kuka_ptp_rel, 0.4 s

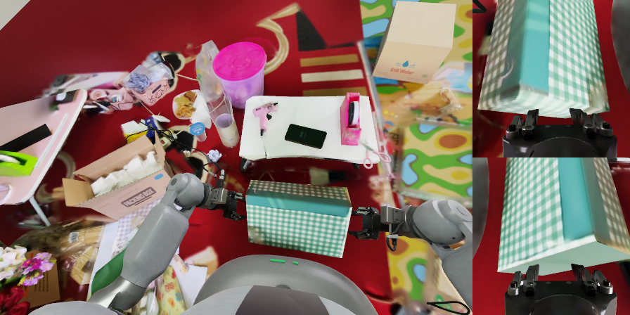R joints -62 46 9 100 -21 -14 -62, 351 -188 161, 14 45 -88, 99 -5 13, 51. L joints 66 -62 -21 -99 37 8 74, 353 155 163, 13 -46 -88, -99 -2 -14, 49. Camera 118 4 1013, 46 23 -86, 17 -97 -17

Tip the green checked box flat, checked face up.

R: PTP_REL {A1 10.53, A2 3.38, A3 -4.35, A4 -9.32, A5 0.75, A6 -2.11, A7 -9.85}
R: GRIP(50.9)
L: PTP_REL {A1 -10.38, A2 1.92, A3 6.82, A4 9.35, A5 -4.85, A6 4.53, A7 5.18}
L: GRIP(48.0)
